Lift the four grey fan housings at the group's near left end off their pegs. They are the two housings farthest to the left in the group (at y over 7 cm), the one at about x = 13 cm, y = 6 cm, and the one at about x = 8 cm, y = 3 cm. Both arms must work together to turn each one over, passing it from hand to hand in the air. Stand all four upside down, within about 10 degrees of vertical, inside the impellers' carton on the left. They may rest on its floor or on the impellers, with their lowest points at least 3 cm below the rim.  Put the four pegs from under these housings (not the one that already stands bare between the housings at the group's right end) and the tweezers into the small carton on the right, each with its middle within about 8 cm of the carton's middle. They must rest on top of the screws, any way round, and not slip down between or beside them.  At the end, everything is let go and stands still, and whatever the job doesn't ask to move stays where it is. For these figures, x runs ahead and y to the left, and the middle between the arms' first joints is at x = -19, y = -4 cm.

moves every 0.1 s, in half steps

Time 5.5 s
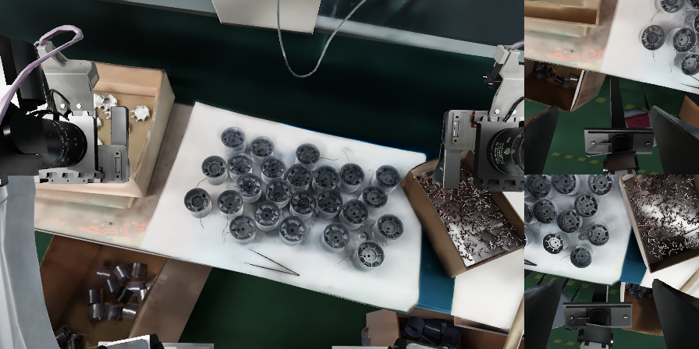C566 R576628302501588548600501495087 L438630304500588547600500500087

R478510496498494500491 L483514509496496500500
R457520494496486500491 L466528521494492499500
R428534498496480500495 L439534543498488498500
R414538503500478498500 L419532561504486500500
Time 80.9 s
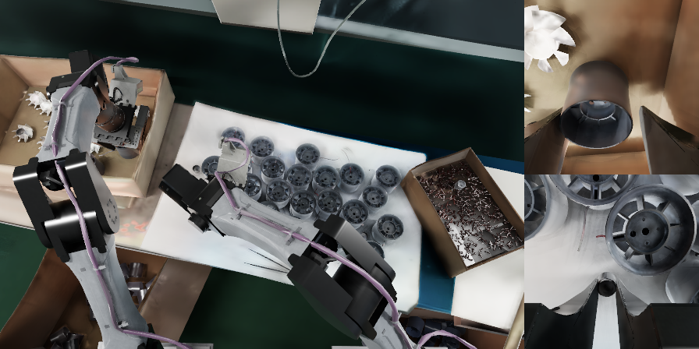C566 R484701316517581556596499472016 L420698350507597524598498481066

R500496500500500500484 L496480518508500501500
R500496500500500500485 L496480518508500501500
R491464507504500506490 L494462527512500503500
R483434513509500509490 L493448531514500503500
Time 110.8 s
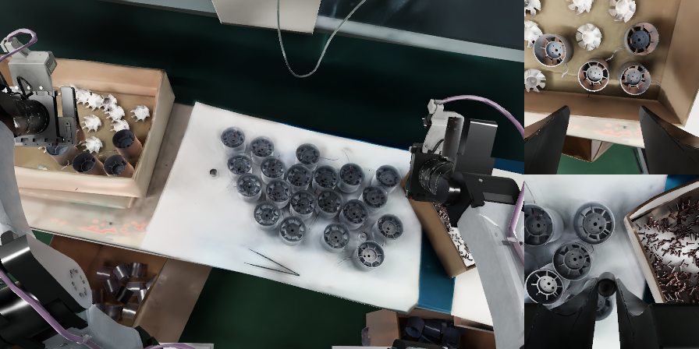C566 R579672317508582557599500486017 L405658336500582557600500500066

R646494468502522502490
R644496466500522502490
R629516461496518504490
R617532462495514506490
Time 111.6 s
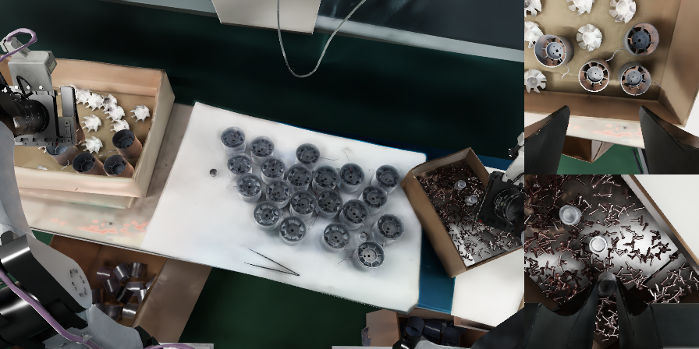C566 R613685307519583552594501465017 L405658336500582558600500500066

R498542500
R502528502504498502490
R504510506506498500490
R507500507508498497490
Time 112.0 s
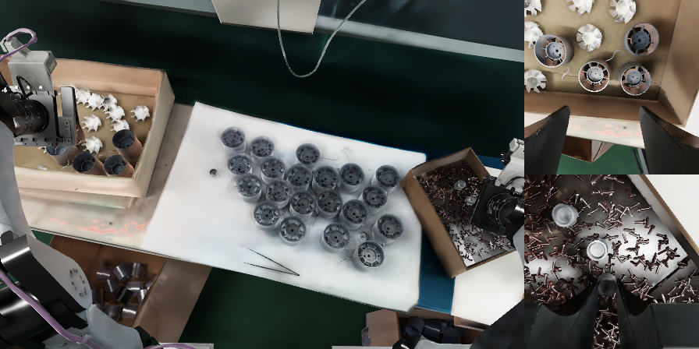C566 R614689308519582553594501466017 L405658336500582558600500500066

R506498505506498498490
hold
hold
hold
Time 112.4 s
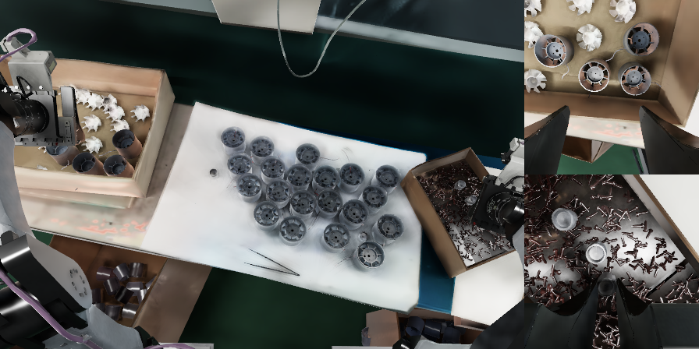C566 R614689308519582554594500466017 L405658336500582558600500500066

hold
hold
hold
hold
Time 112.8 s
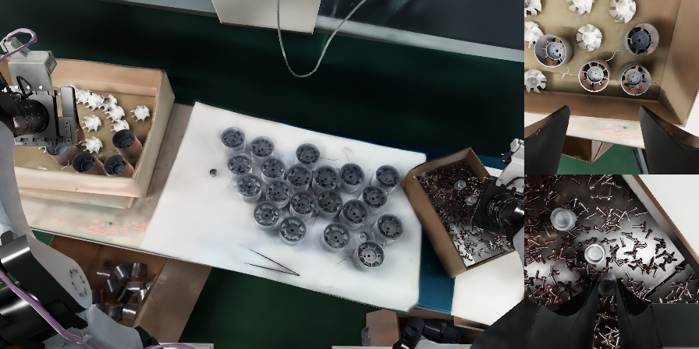C566 R614689308519581555594501467017 L405658336500582558600500500066

hold
hold
R500498500500500500514
R500498500500500500512
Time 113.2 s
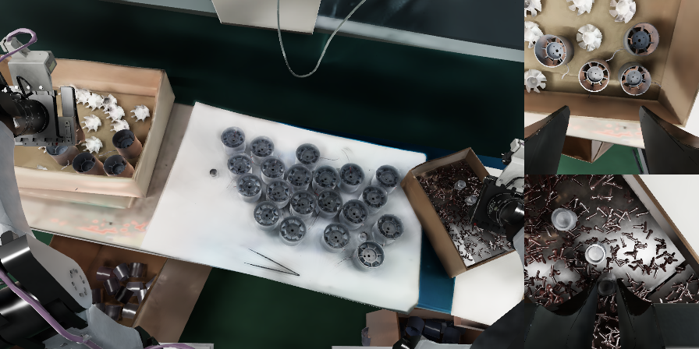C566 R614689308518581555594501467023 L405658336500582558600500500066

R500498500500500500510
hold
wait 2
R507464509506500496500
R514432519511500493500
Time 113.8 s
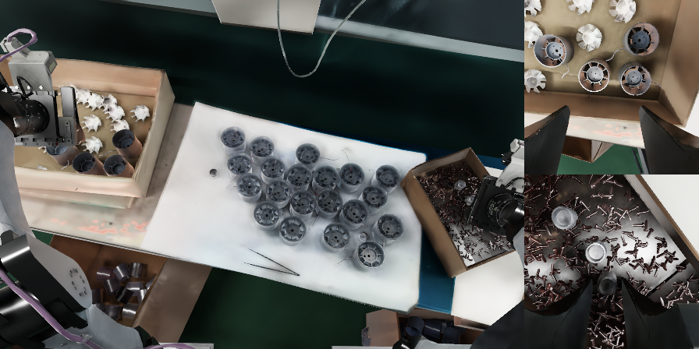C566 R614689308518582555594501467028 L404658336500582557600500500066

R495410514508496495500
R479396514506494496500
R431410520506488498500
R394428533508484497500
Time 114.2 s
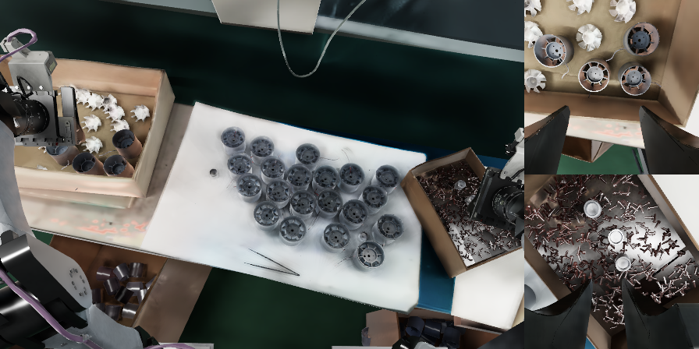C566 R606677308514582556596502472028 L404658336500582557600500500066

R363454537508484497500
R356472536508488497500
R350494533504494498500
R352506532502498498500
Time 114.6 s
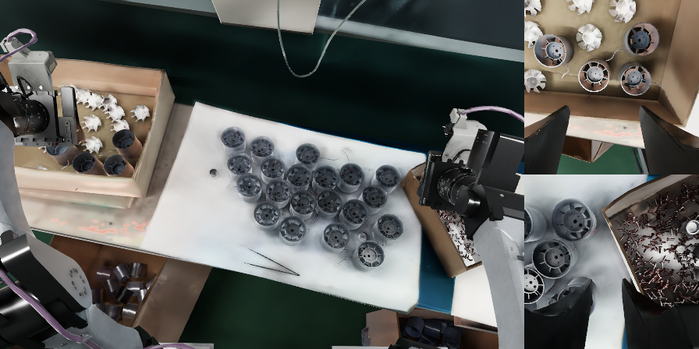C566 R579672315505579561599503489028 L404658336500582557600500500066

R354506532502500498500
R358504530502502498500
R358508530502504498500
R357500538506504498500
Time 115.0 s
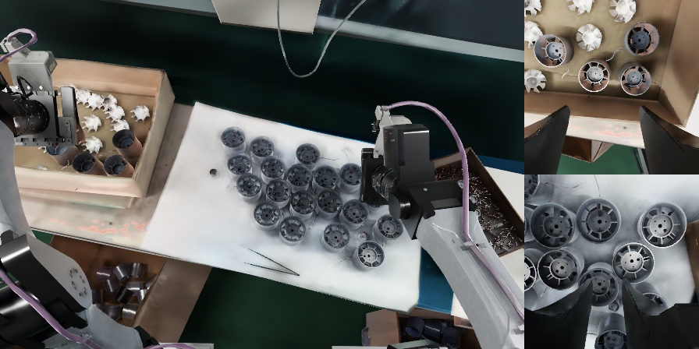C566 R552676318499580559600502499028 L404658336500582557600500500066

R353486548512504499500
R352478552516504499500
R350482553516504499500
R348484551516502501500
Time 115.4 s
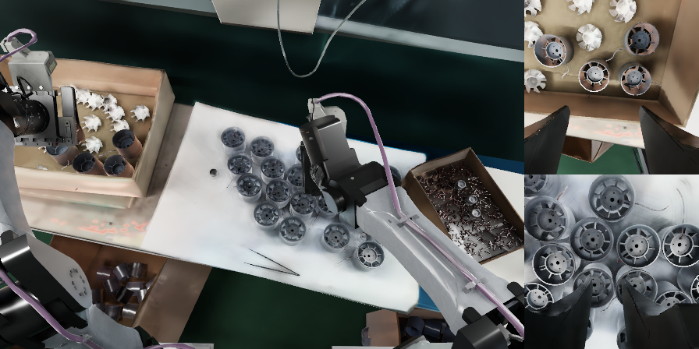C566 R525676323494579562600502507028 L404658336500582557600500500066

R346486551514502501500
R344486549514500501500
R343492547514498499500
R345502541512498499500
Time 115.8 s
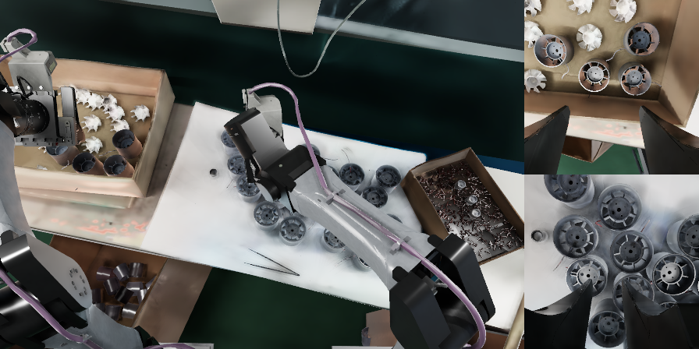C566 R497676330489576565599502514028 L404658336500582557600500500066

R354518536510498497500
R364528533510500497500
R402524526508504497500
R432516522508506499500
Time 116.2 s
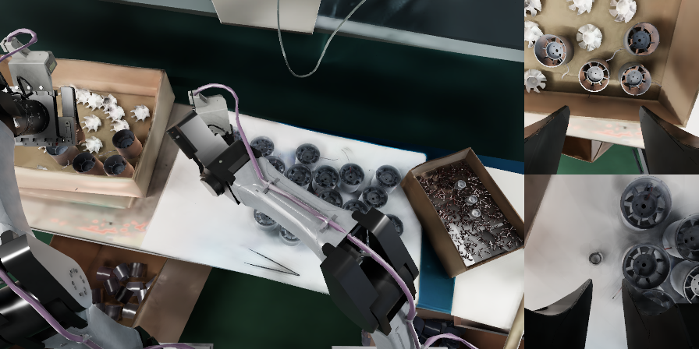C566 R476682334487575565598501519028 L404658336500582557600500500066

R465500517508508499500
R481492514508508499500
R489492509506508500500
R491496507506506498500
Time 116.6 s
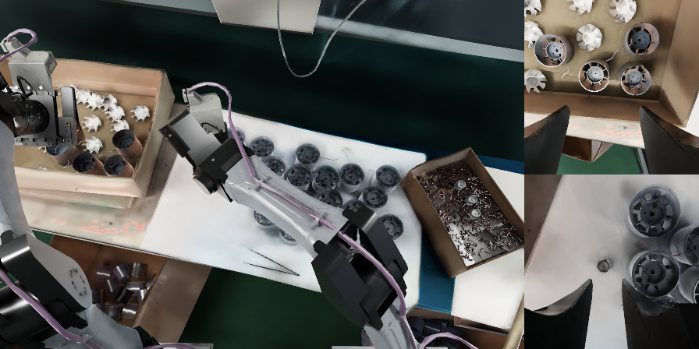C566 R474681335487574566598502517028 L404658336500582557600500500066

R490500505506506498500
R492500505506506498500
R492500503
R496498502
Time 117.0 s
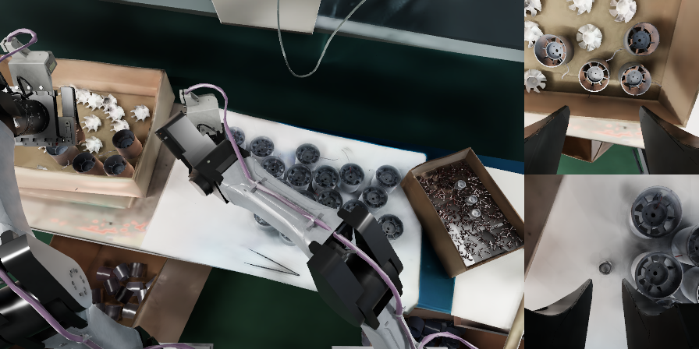C566 R473682336489573568599501516028 L404658336500582557600500500066

R498496502
hold
hold
hold
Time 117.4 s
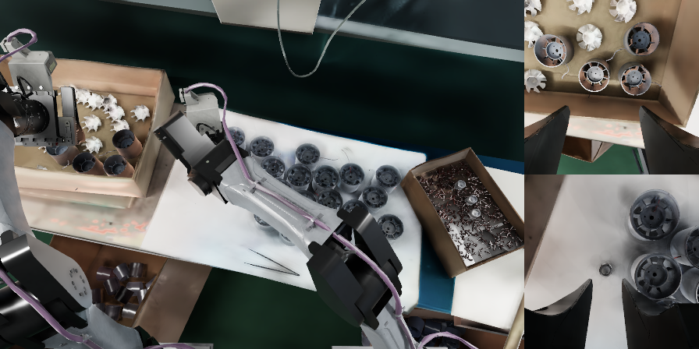C566 R473681336490572569599501514028 L404658336500582557600500500066

hold
R502542496496504496508
R501580494494510495508
R503590494494512495505
R506580496496510496500
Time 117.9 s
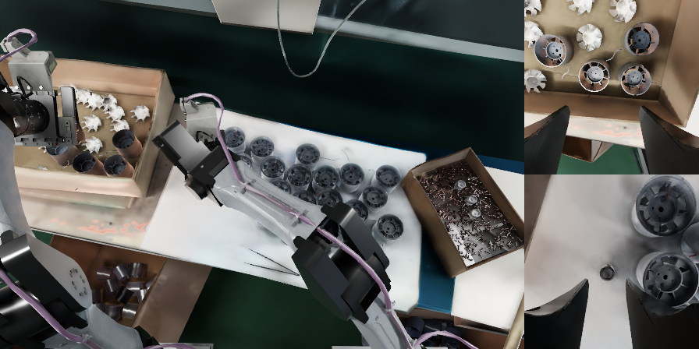C566 R472690336493574567599499511036 L404658336500582557600500500066

R510560495498506498500
R512552495
R513552493
R513554491498502496500
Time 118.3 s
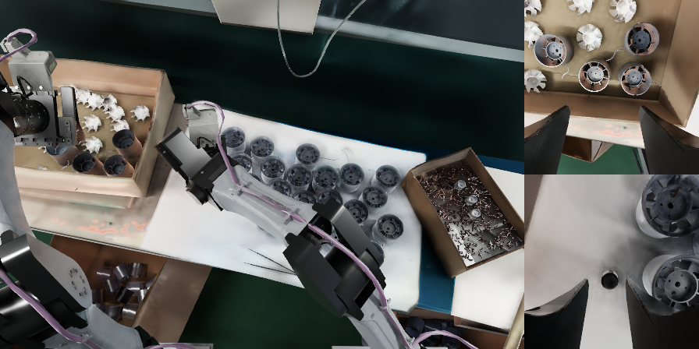C566 R472696337493573568600500509036 L404658336500582557600500500066

R511546493
R511538493498502498500
R510526495
R508518495500500500500
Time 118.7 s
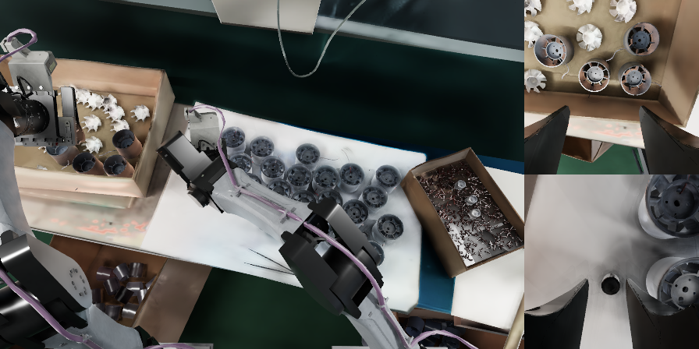C566 R471698337493572569600501509036 L404658336500582557600500500066

R510518495
R511520491
R513520491
R511516491
